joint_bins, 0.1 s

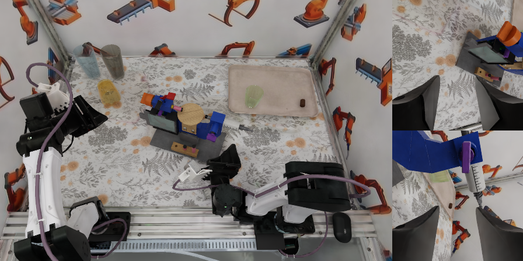R joints 85 88 18 71 83 -73, 192 -112 175, 100 3 0, 1 -29 96, 51. L joints 19 54 53 -40 30 -15, 272 297 234, 78 -28 -56, 9 -83 55, 48. Camera -172 7 954, 49 -2 -87, -1 -100 2

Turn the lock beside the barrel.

125 127 130 121 119 118 133 124 128 119 145 133 110 128
